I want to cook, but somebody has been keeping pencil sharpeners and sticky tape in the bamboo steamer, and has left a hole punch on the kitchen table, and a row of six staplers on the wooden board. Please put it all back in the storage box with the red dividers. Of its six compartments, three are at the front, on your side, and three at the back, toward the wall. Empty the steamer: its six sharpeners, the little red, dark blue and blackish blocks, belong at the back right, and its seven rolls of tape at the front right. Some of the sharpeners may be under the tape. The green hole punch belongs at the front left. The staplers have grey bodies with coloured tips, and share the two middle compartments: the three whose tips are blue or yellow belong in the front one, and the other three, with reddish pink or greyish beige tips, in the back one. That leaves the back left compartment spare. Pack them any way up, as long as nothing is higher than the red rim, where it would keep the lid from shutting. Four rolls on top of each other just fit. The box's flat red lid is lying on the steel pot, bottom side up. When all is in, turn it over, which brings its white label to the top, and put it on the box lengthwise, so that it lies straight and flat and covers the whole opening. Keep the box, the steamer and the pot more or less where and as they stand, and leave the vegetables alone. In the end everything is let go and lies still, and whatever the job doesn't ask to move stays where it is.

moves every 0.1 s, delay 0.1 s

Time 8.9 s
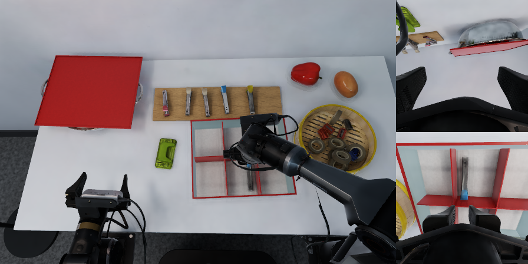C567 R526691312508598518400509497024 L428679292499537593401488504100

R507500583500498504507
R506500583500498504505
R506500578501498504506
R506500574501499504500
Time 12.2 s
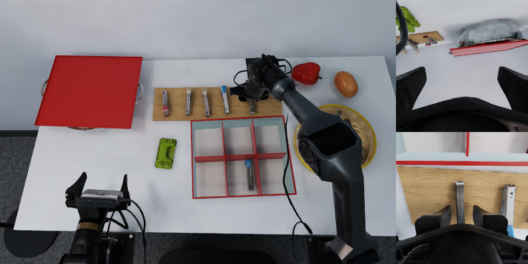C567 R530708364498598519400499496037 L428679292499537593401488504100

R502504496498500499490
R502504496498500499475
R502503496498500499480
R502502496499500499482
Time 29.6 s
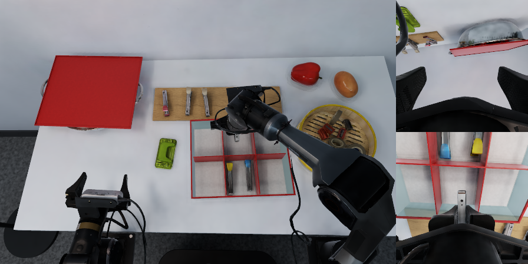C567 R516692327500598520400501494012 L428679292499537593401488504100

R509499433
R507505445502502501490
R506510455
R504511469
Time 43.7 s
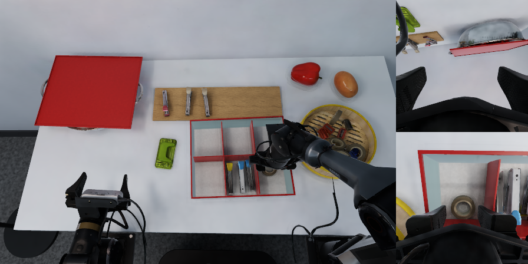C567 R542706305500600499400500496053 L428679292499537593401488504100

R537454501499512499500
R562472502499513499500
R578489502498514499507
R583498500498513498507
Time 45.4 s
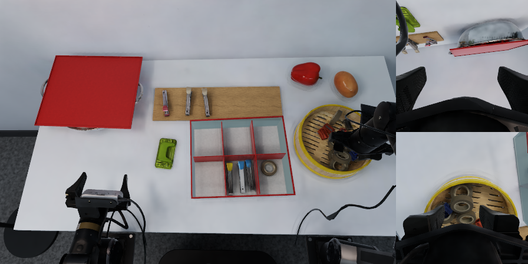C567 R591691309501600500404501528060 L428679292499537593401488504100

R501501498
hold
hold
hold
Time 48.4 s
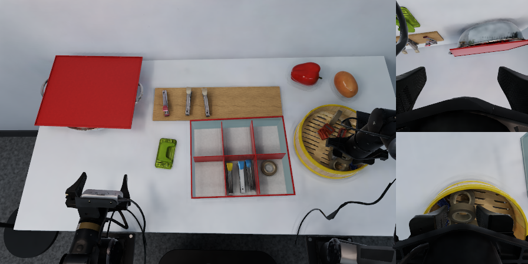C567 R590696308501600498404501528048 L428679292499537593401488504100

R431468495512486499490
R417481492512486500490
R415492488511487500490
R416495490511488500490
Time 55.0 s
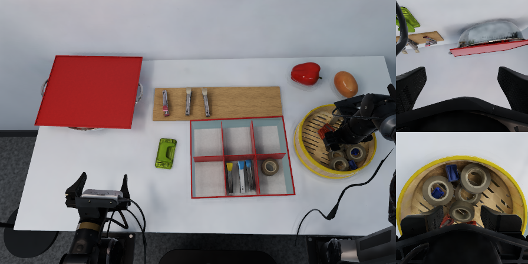C567 R591703320501600499403501474065 L428679292499537593401488504100

R500507498
R500505498
R499504497499500501492
R499504497499500501492
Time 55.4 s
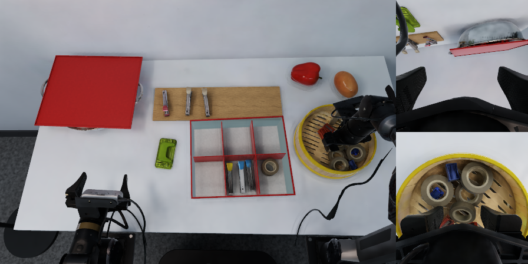C567 R592704320501600499403501474063 L428679292499537593401488504100

R499503497499500500477
R500502498500500500481
R500501499500500500460
R500501499500500500460
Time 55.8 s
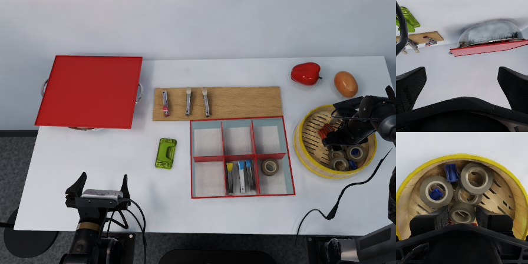C567 R591704320500600499403500474047 L428679292499537593401488504100

R500501499500500500460
R500501499500500500460
hold
hold
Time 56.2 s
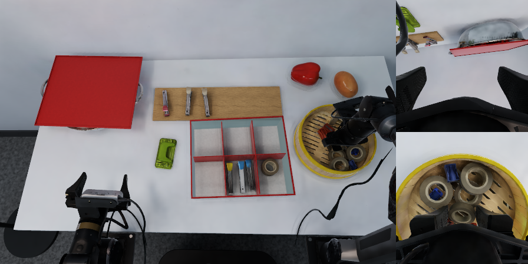C567 R591704320501600499403500474047 L428679292499537593401488504100

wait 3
R500488499
R500475499
R489459496501503500490
R479446496505506501490
R456456490507508501490
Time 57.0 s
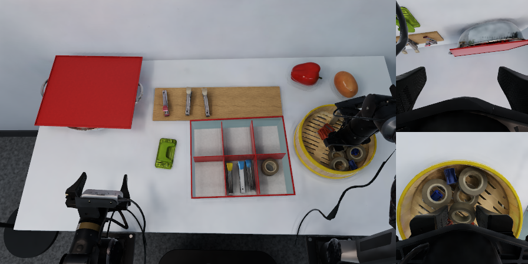C567 R590699318500600498403500475047 L428679292499537593401488504100

R436472483507508501490
R424486477507509502490
R422493473506511502490
R427494477507511502490
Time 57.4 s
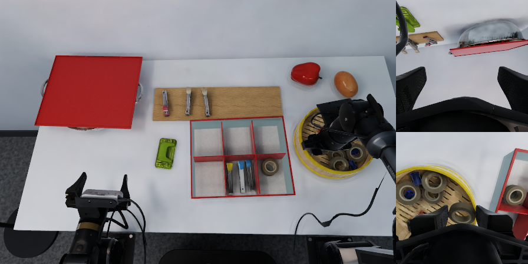C567 R570691312500600504401500483047 L428679292499537593401488504100

R433495480508510502490
R446500485508508502490
R456505489507507501490
R469505494506505501490
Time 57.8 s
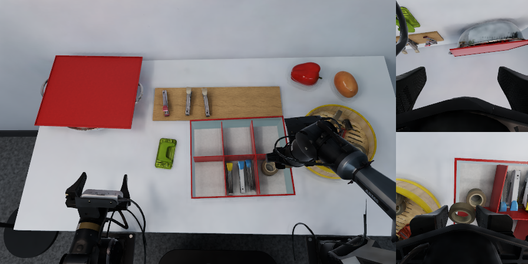C567 R549693304500600509400500493047 L428679292499537593401488504100

R478504497505504501490
R487501500503502500490
R493499502
R496497503
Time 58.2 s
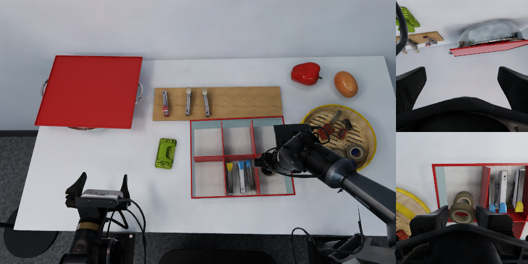C567 R543695302500599512400500499047 L428679292499537593401488504100

R497496503
R497496503
R497496504
R498496503
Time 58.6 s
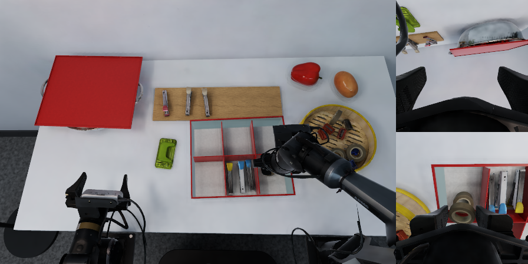C567 R542695302500599512400500498047 L428679292499537593401488504100

R498496503
R498496503
R498497502
R499498501
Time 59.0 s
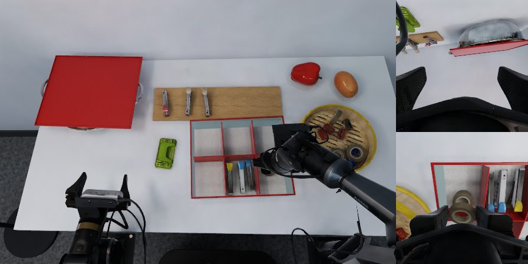C567 R542694303500599514400500498047 L428679292499537593401488504100

hold
hold
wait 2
R501514501
R501527502
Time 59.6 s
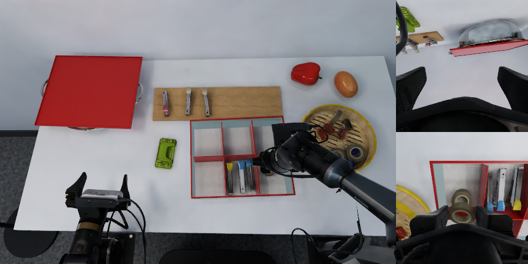C567 R542694303500599514400500498047 L428679292499537593401488504100

R502533503
R503532503
R504521503501501501506
R504512501
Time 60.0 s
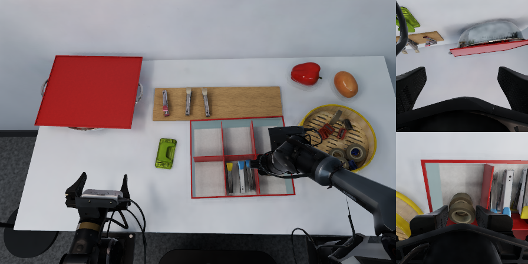C567 R541703304500599514400500497047 L428679292499537593401488504100

R504506500500501500514
R504503499
R504491498499501500496
R504478499499502499491
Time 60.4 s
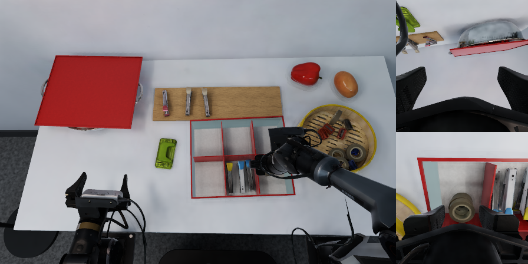C567 R541704305499599515400500497057 L428679292499537593401488504100

R521470500500509498488
R538466500500515497492
R560478499500519497489
R574488500500519497493
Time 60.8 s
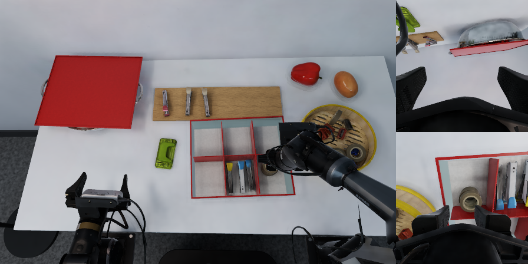C567 R548695305502599515400501507042 L428679292499537593401488504100

R577497499500517497490
R574502496499514496493
R562503495499510497493
R553504495499508497500
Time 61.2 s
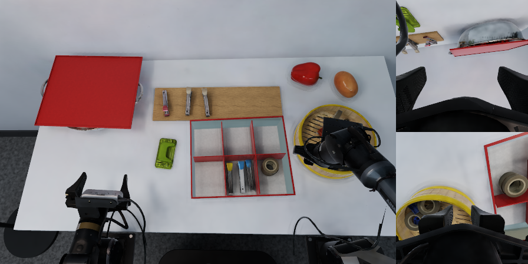C567 R572693306509599514404504527030 L428679292499537593401488504100

R537506496499507498495
R524509497500507498500
R512508498500505499500
R506507497
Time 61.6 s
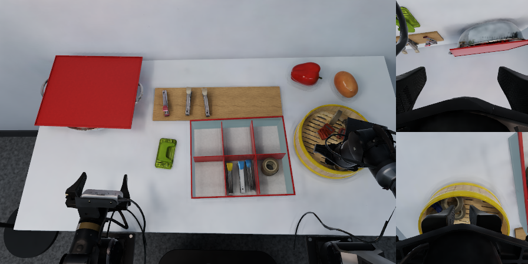C567 R584693305512598513406507535025 L428679292499537593401488504100

R503505497
R502505497
R502505497
R502505497
R502504497
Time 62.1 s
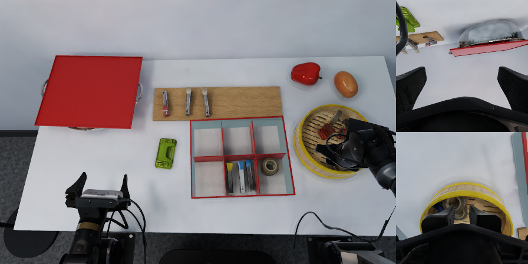C567 R584694305512598513407507536025 L428679292499537593401488504100

R501502498
hold
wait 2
R502513502
R503525504
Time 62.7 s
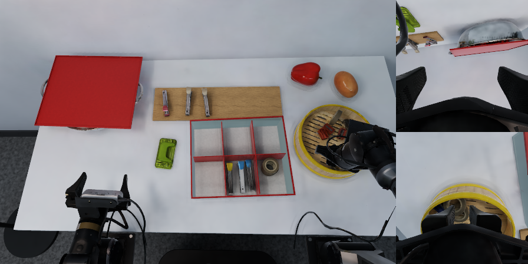C567 R585695304512598512407507537025 L428679292499537593401488504100

R503529504
R503525505
R502515504
R501508503
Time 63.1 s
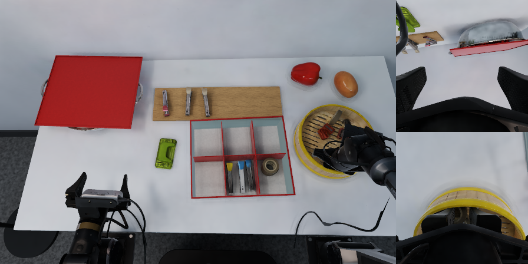C567 R586704305512599512407507537025 L428679292499537593401488504100

R500503501
R500501501
R500500500501500500493
R500500500501500500493
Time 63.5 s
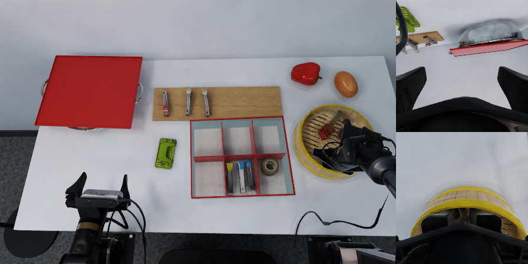C567 R586705306512598513407507537023 L428679292499537593401488504100

R500500500501500500483
R500499500500500500486
R500498500500500500485
R500498500500500500485
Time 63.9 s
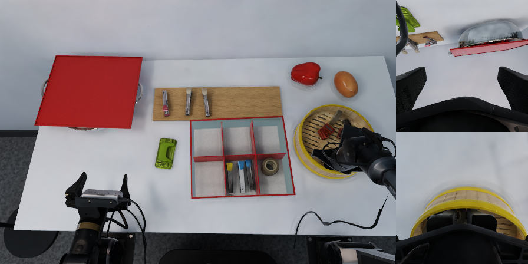C567 R586705306513598513407507537015 L428679292499537593401488504100

R500498500500500500485
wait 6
R499487506
R498475511
R492455510499496501490
R485443505497491502490
R459457489495487504490
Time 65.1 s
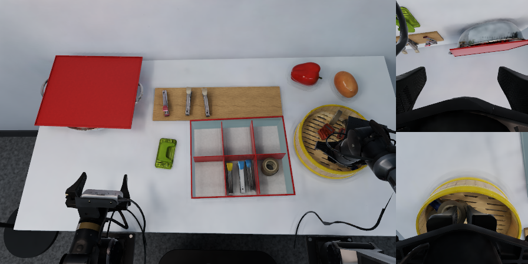C567 R586696309513598513407507536015 L428679292499537593401488504100

R436477476493485505490
R422494468492484505490
R419499467492485505490
R424503469493486505490
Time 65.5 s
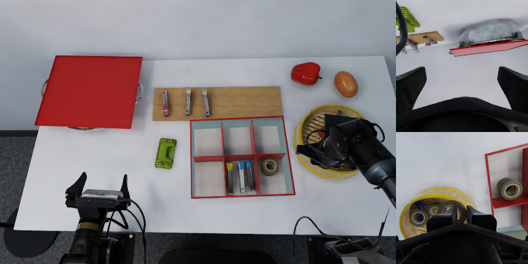C567 R566687303507599508402505518015 L428679292499537593401488504100

R429505471493487504490
R443516477494489503490
R456524482494491503490
R470524488496494503490
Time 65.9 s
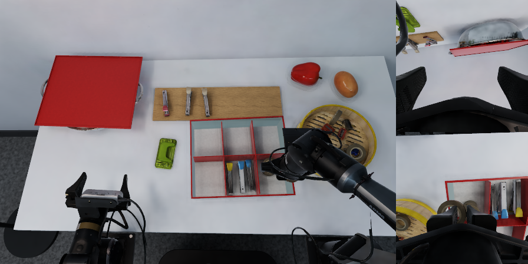C567 R545689294502600502400502503015 L428679292499537593401488504100

R478522491497495502490
R487515493498497501490
R493510495
R497507496
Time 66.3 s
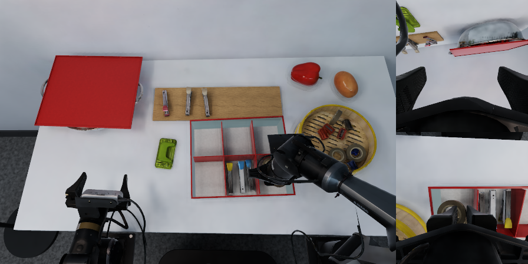C567 R539694292500600500400500498015 L428679292499537593401488504100

R498506496
R498506496
R499505497
R499503498
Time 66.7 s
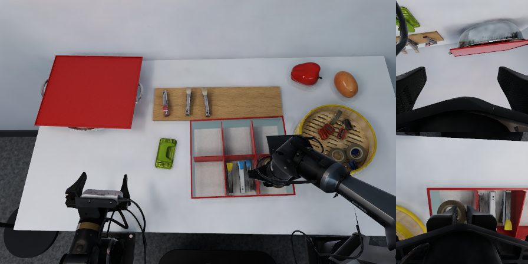C567 R538695292500600500400500497015 L428679292499537593401488504100

hold
hold
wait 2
R500511500
R501522501
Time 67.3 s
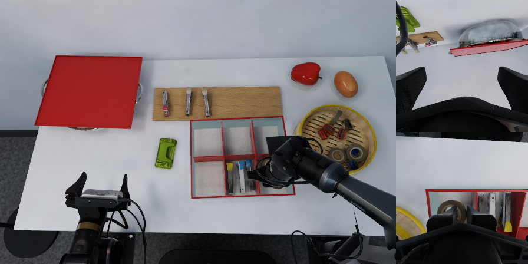C567 R538696292500600499400500497015 L428679292499537593401488504100

R501531500
R502534500
R501528501
R501522501
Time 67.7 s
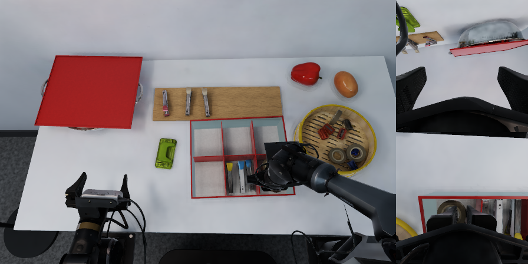C567 R539705291500600499400500497015 L428679292499537593401488504100

R500512502501500500506
R500505502
R500501502501500500514
R501499501500500500507
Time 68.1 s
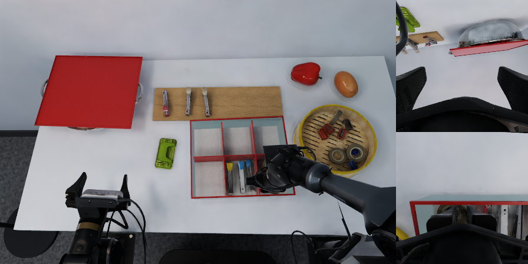C567 R539710291500600499400500497018 L428679292499537593401488504100

R501484501
R501469501
R506454504501513500506
R511446507501526501506
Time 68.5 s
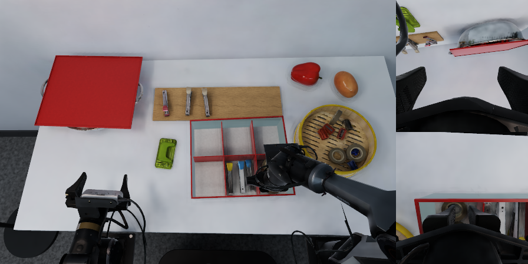C567 R539705291500600499400500498024 L428679292499537593401488504100

R539459518501539501513
R563475528500545500510
R579488533500549500515
R582492534500551500511
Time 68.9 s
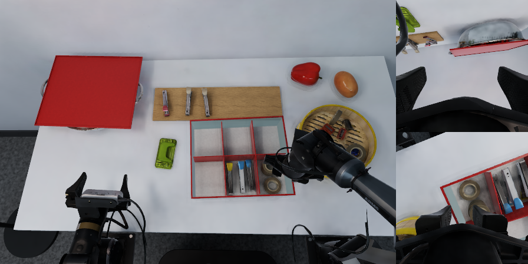C567 R552694297500600500408500539039 L428679292499537593401488504100

R581493534501549500514
R578494534501547500509
R566498529501540500510
R555500524500534500506
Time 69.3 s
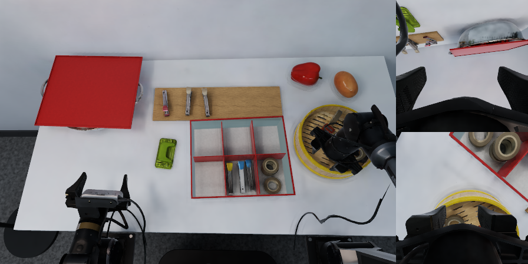C567 R579694307500600500443500582056 L428679292499537593401488504100

R535502515500525500506
R520502510501519500500
R509501505501511500500
R505498505502506500500
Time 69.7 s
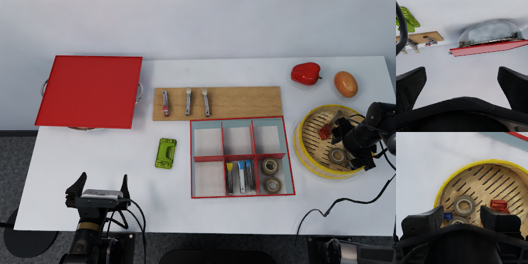C567 R590696311500600498469502595063 L428679292499537593401488504100

R503497504
R503497504
R503497503
R503497503
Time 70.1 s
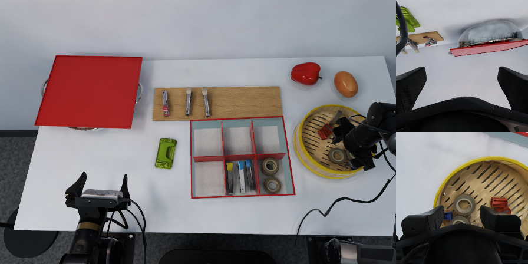C567 R590696311500600499470501595063 L428679292499537593401488504100

R502497503
R501497503
R501498502
hold
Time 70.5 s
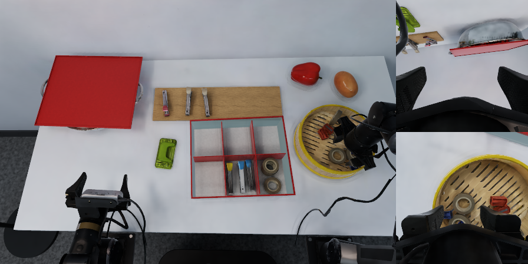C567 R590695312500600499471501596063 L428679292499537593401488504100

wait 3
R500515501
R500530502
R500537500
R499538496
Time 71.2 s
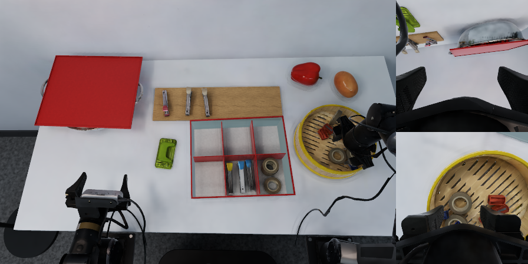C567 R591699313500600502471498596063 L428679292499537593401488504100

R499526495
R499516495
R498509494
R498507493
